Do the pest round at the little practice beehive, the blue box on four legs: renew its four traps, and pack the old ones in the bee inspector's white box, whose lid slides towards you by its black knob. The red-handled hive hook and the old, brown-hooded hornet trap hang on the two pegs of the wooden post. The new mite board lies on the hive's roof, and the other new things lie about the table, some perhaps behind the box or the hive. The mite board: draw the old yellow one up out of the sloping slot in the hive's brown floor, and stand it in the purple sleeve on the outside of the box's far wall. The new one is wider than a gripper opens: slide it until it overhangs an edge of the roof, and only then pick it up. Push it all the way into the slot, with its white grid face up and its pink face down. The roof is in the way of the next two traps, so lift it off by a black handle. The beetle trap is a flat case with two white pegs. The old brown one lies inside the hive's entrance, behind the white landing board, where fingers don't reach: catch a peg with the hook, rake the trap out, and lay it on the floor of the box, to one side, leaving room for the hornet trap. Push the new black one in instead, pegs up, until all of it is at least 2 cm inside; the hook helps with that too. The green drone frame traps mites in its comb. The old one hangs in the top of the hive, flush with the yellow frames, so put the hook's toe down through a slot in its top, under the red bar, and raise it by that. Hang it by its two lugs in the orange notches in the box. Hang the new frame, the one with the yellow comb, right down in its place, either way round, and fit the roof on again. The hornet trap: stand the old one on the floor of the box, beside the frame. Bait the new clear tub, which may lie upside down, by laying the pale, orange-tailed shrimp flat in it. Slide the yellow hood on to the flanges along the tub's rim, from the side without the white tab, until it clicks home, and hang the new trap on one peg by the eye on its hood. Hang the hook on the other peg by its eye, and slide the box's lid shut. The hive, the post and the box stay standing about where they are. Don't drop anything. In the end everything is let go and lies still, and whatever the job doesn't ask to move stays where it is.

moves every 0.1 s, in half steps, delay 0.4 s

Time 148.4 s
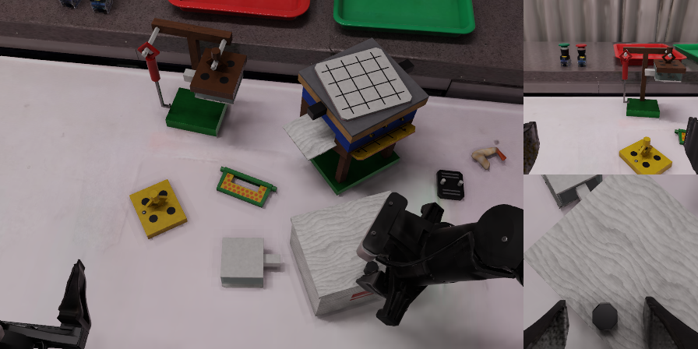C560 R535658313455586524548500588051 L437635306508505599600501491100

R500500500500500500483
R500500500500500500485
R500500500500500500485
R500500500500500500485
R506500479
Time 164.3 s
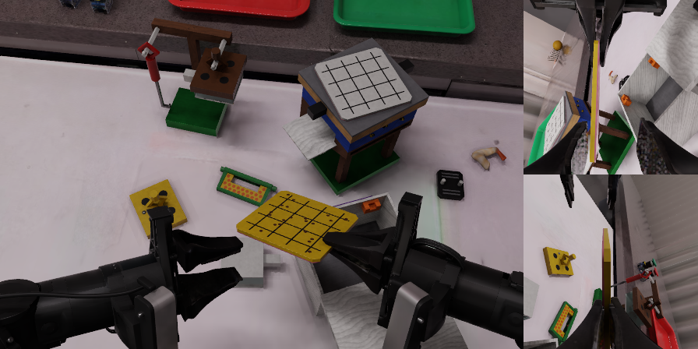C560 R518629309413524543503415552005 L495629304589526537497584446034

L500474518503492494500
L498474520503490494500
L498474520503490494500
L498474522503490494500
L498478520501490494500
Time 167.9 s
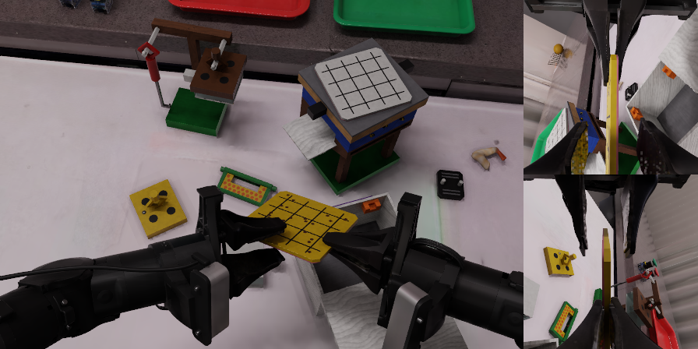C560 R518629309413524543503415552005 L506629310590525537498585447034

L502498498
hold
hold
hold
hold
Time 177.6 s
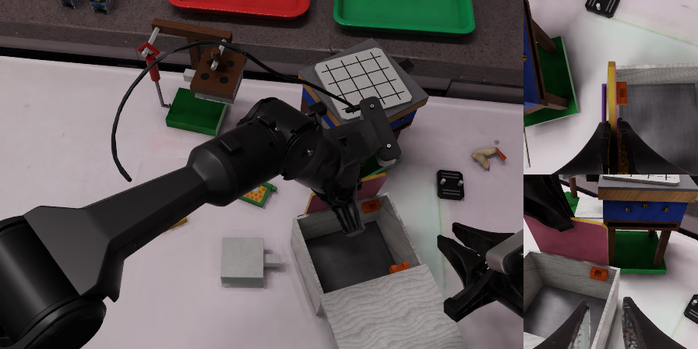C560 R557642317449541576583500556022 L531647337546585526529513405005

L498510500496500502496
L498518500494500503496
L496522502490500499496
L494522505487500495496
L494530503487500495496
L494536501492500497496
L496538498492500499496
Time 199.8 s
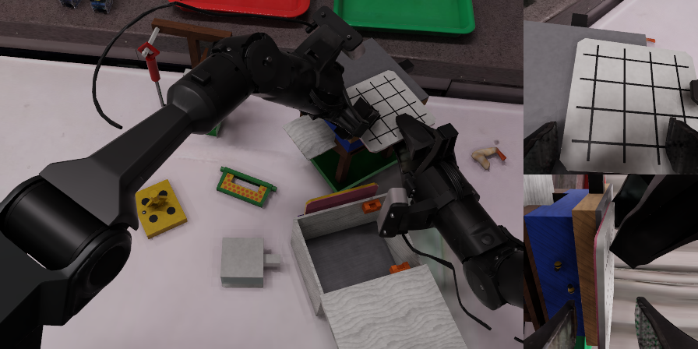C560 R546639356463510592496401509039 L531638363564570531552489415074

R494500503 L450454517520498500500
R494500503 L462448520520496498500
R496500500 L466450520520496496500
R498500500 L468452521520496496500
L468456521520496496500
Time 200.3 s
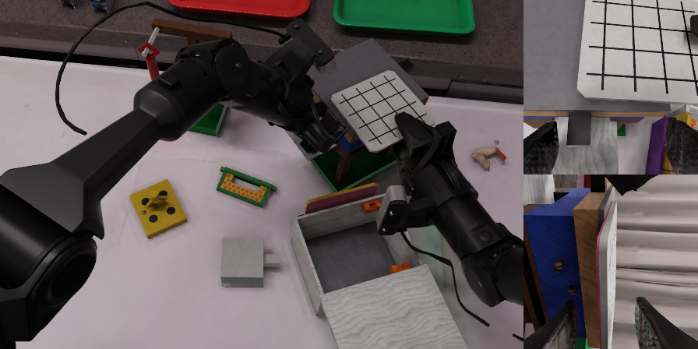C560 R546640356463511592496401510039 L521640359560574530551493414074

L468454523520496496500
L470454523519496494500
L474452525519496494500
L479452526519496492500
L485450528519494492500
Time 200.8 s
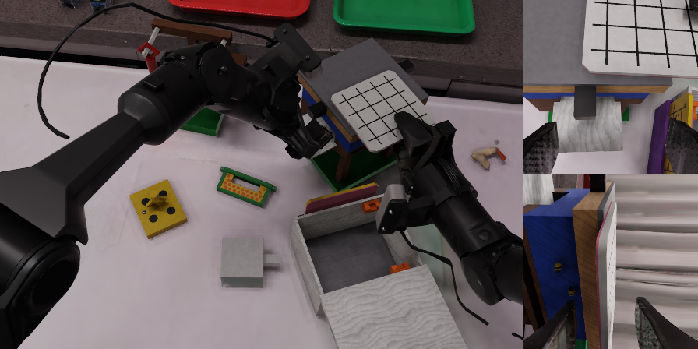C560 R546639356463511592496401510039 L517641357558576530550495414074

L487450529517494492500
L487450531517494492500
L487450531517494492500
L491454527517494492500
L496466519514496495500
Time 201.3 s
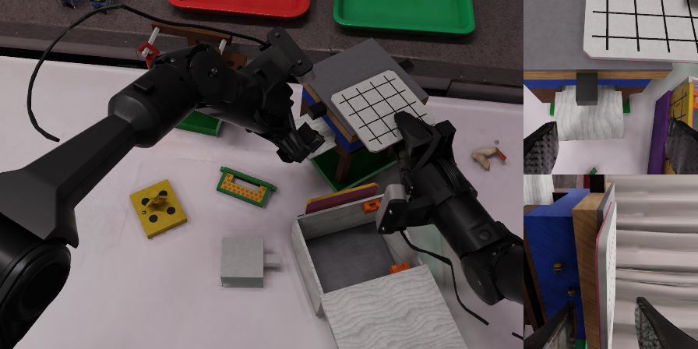C560 R546639356463511592496401510039 L515641357559576529549496413074

L501480510508498497500
L500494504
hold
hold
hold
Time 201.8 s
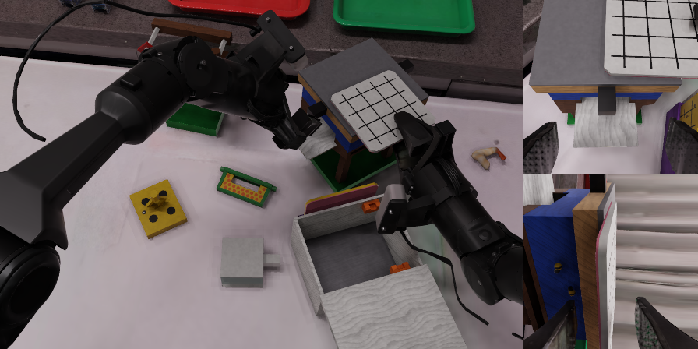C560 R546639356463511592496401510039 L514635360560571537552500414074

R500500500500500500460 L500502500500500500466
R500500500500500500460 L500502500500500500466
R500500500500500500476 L500502500500500500480
R500500500500500502495
R500504498498500500495
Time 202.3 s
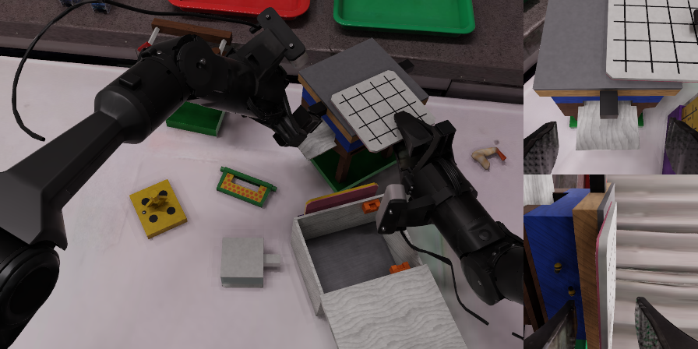C560 R546639356463511592496401510025 L514635361560571537552501414061

R500504498498500500495
R500504498
R502484496
R502464496 L498502500
R510450483
R517444474496498498496
R534444458496496496496
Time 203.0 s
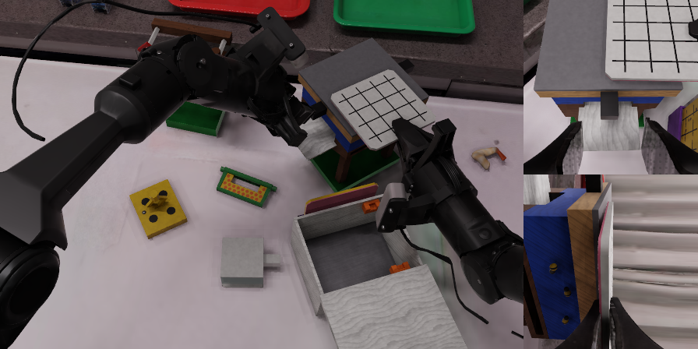C560 R546638356463510592496400509006 L514635361560571537552501414041

R551456445489496495496
R545474451489496495496
R545486453487496495496
R547492453485496493496
R553504450479496492496
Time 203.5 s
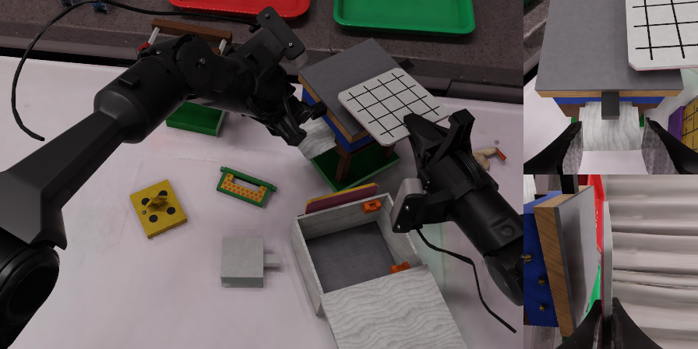C560 R550629350461515591494401514005 L514635361560571537552501414041

R553518450477496490496
R538550464475496491496
R524572477475494493496
R515576486479494494496
R506570501484498498496
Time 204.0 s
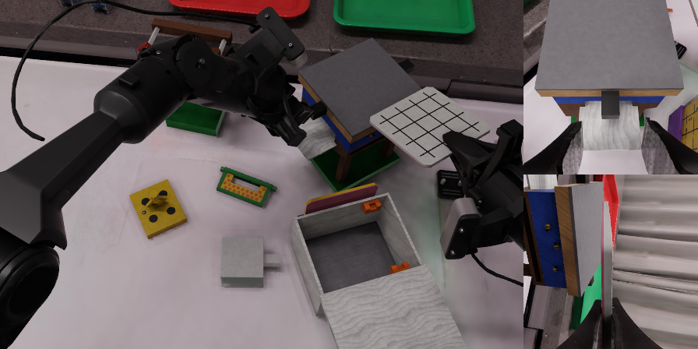C560 R559627340457527586486404523005 L514635361560571537552501414041

R499560512488500501496
R498550518492502501496
R496542521494504503496
R500528516496506504496
R500520516496506504496
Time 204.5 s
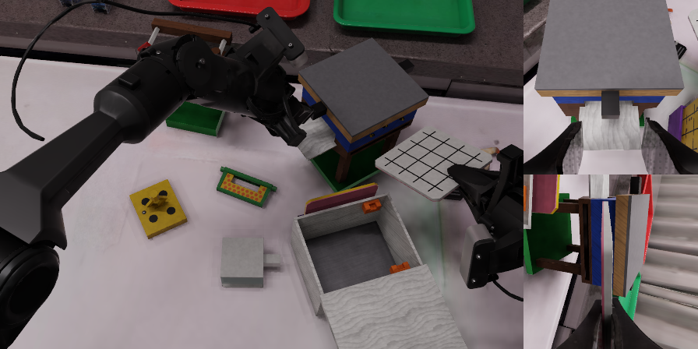C560 R560639336453539579478408533005 L514635361560571537552501414041

R500516518496506504496
R498516520498506504496
R500514524500506504496
R501510526500508504496
R502506524500506504496
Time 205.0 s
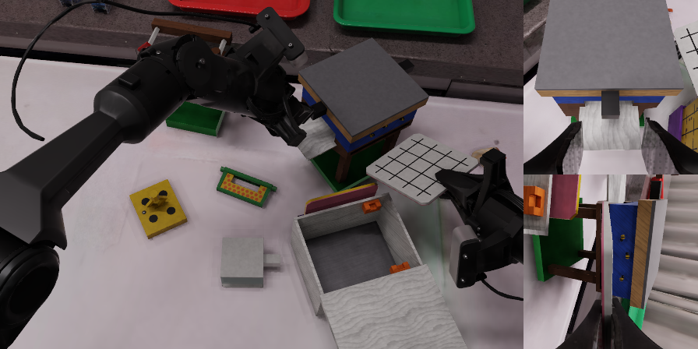C560 R558643338452541577477409534005 L514635361560571537552501414041

R504504520500506504496
R508502515500506502496
R507502513500508502496
R507500513500508502496
R509502513500508502496
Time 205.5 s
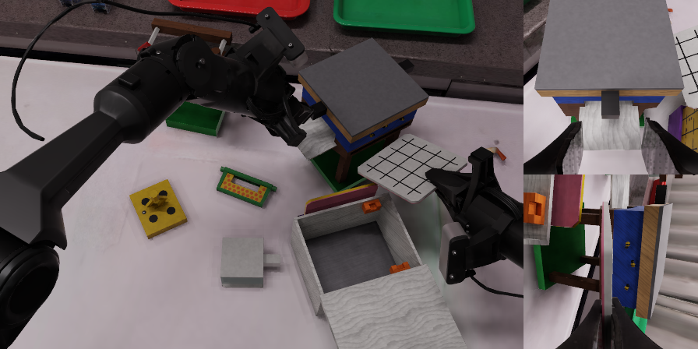C560 R556645340451541577477409534005 L514635361560571537552501414041

R509502511500506502496
R507502505
R504500502
hold
hold
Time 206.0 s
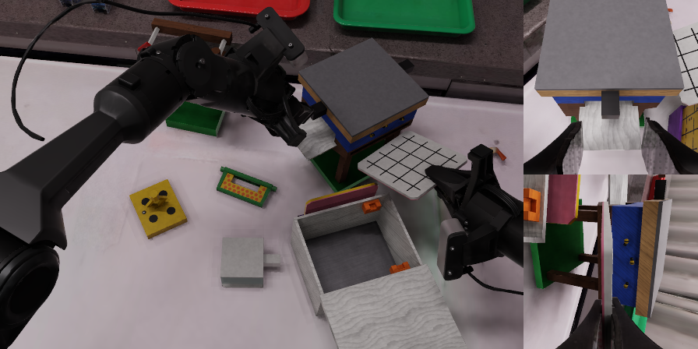C560 R557645341453540578479408534005 L514635361560571537552501414041

R496502502500502498496
R495504507500506498496
R495504509502508496496
R495504509502508496496
R495506509502510496496
R495508507500510496496
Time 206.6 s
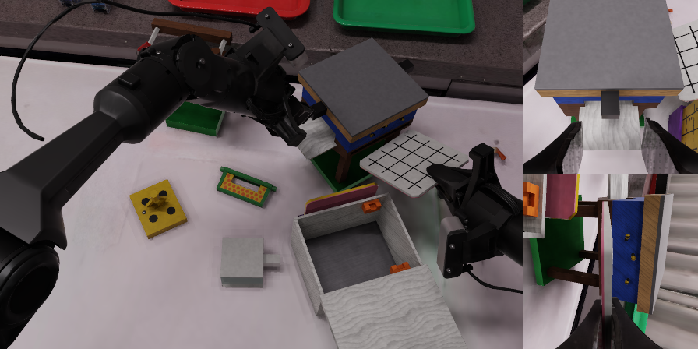C560 R557646342454540579479409535005 L514635361560571537552501414041

R495508507500510496496
R494508505500508496496
R496506502
R498504498
R496502496
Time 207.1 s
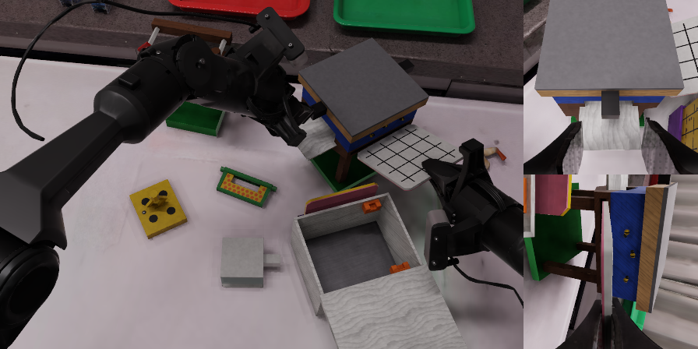C560 R556646345462541583479409535005 L514635361560571537552501414041

R496502496
R494500497
R496500496
R496500496
R496500496
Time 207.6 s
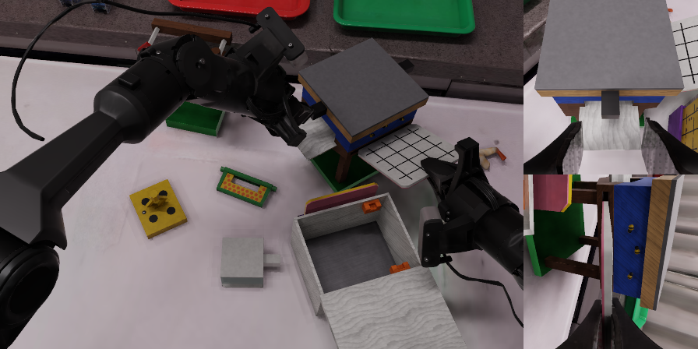C560 R556647345465541584480409536005 L514635361560571537552501414041

R496500496
R496500496
hold
hold
hold
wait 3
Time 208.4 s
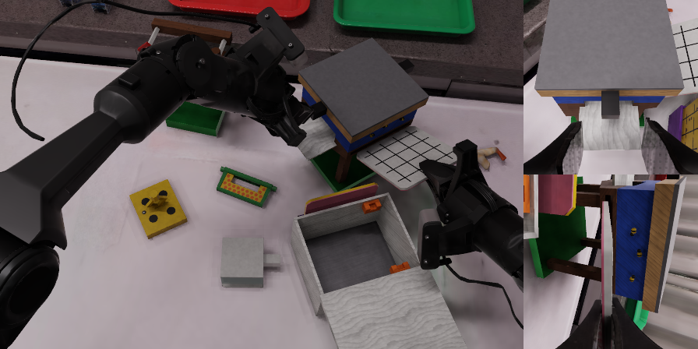C560 R556647345464542583479409536005 L514635361560571537552501414041

R497498506
R493498511
R493498513502498500496
R499498512
R501496512
R501494510
R501494510
R503494512
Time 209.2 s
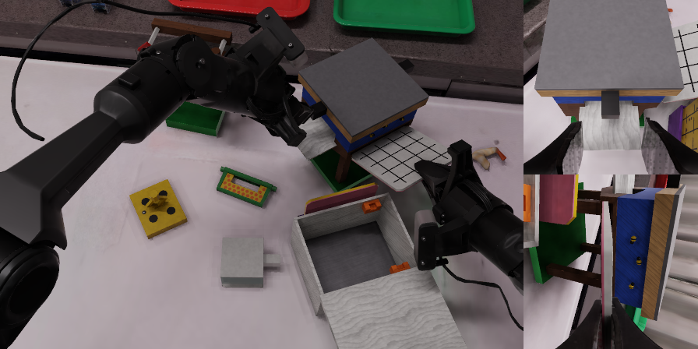C560 R554648345463542583478409536005 L514635361560571537552501414041

R503494510
R501494510
R499494510
R499494510
R501494510
R501494510
R501494510
R501494510
R502494504
R506494499502502502496
R508494495
R508494495
R508496495
R510498495
R508500495
R506498495
R504498498
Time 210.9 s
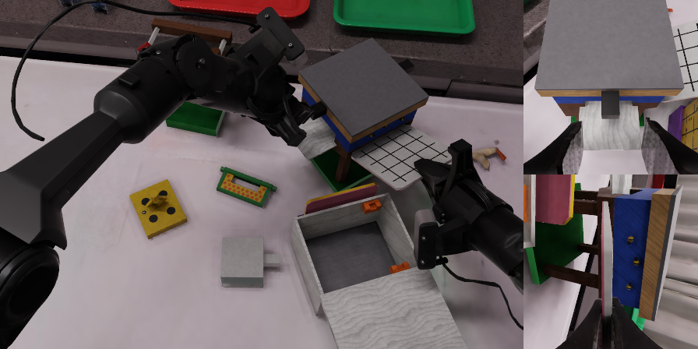C560 R554647345462541583478409535005 L514635361560571537552501414041

hold
hold
hold
hold
R496500504
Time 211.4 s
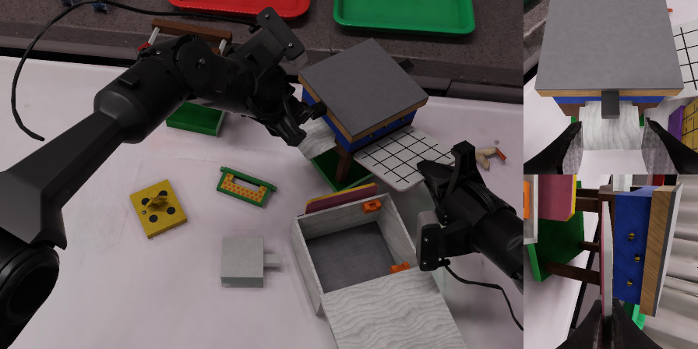C560 R555647345463541584479409535005 L514635361560571537552501414041

R493500511
R493500513
R495500513
R495502513
R497504510
R497504508
R497504508
R497504508
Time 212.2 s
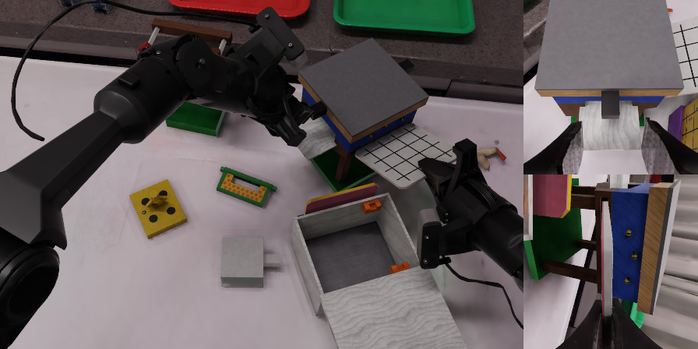C560 R555647345463540584479409534005 L514635361560571537552501414041

R497504508
R497504506
R497502506
R497502506
R497502506
R497502506
R497502506
R497504506
R500502502
R504502496
R505502493498502500496
R505502493
R503504494
R503502494
R501502494
R501504494
R503504494
R503504494
R501502494
R502500496
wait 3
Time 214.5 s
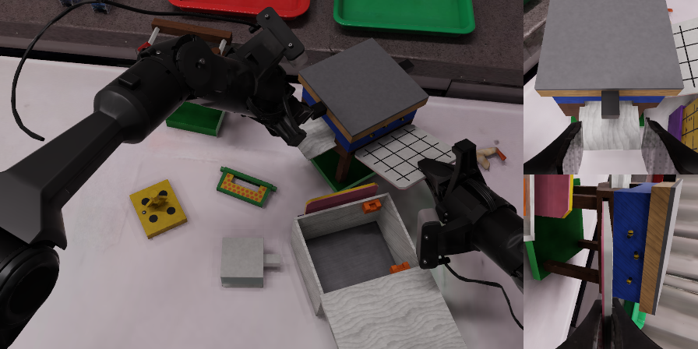C560 R556647345464541584479409536005 L514635361560571537552501414041

hold
R496500504
R493500511
R491500513502498500496
R493500515
R495500513
R497498510
R497498510
R497498510
R497498510
